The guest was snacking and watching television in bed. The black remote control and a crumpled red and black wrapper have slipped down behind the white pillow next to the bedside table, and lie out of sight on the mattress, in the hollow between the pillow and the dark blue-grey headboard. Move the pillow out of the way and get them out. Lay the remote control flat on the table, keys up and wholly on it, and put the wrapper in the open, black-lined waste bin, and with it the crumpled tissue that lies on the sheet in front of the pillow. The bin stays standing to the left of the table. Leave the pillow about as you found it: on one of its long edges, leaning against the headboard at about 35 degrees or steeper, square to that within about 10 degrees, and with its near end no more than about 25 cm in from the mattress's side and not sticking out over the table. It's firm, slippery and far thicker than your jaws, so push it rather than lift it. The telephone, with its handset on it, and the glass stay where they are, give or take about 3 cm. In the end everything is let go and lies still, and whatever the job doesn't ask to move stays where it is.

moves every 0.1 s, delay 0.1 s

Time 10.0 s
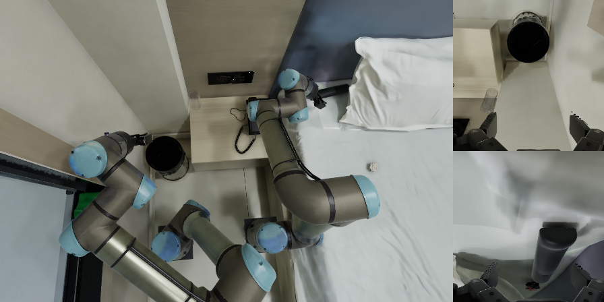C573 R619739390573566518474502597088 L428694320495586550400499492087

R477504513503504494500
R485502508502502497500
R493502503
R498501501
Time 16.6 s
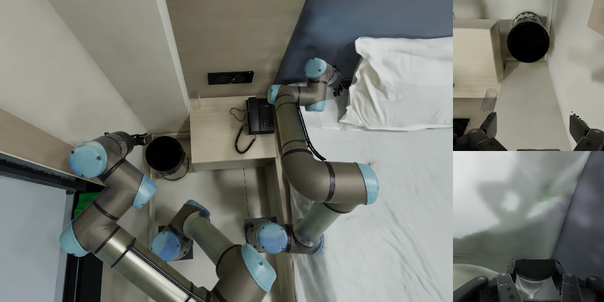C573 R648736402572566522488480597047 L428694320495586550400499492087

R511501502500500503490
R506501502499500505490
R503501501499500507490
R503501501499500507490
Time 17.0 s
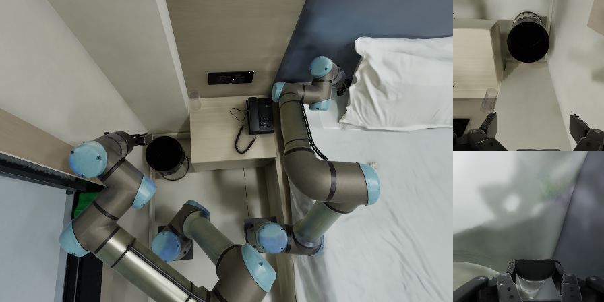C573 R651736403569569522489480597047 L428694320495586550400499492087

R502502501499500507490
R501501501499500507490
R495501499498499504490
R491501498496499503490
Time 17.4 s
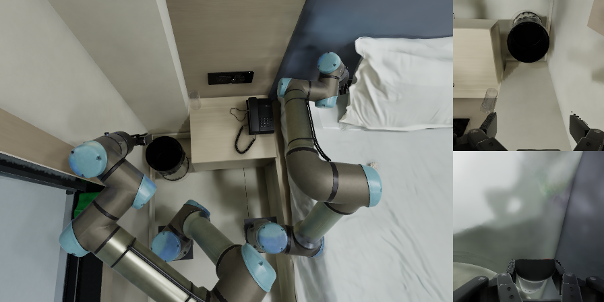C573 R652736403563575521491480598047 L428694320495586550400499492087

R485500497495498501490
R484499498495498501490
R482499497496497500490
R483500497496497500490
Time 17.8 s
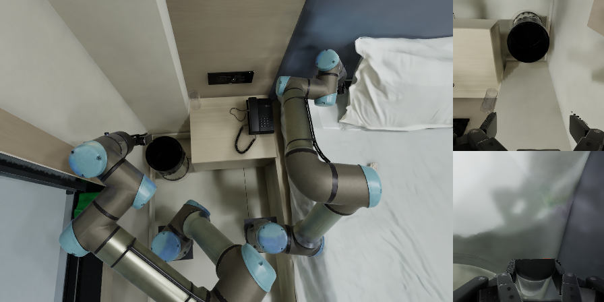C573 R647736402561577519489485598047 L428694320495586550400499492087

R483499496496497500490
R487500497496498500490
R487499496496498500490
R486500496497498500490
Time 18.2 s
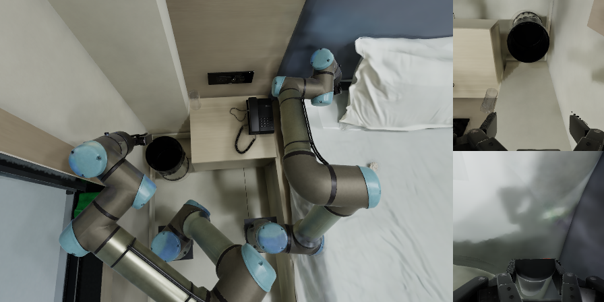C573 R642736400561578516486491599047 L428694320495586550400499492087

R483499496497498500490
R484500495497498500490
R484499495496498500490
R484499495496497500490
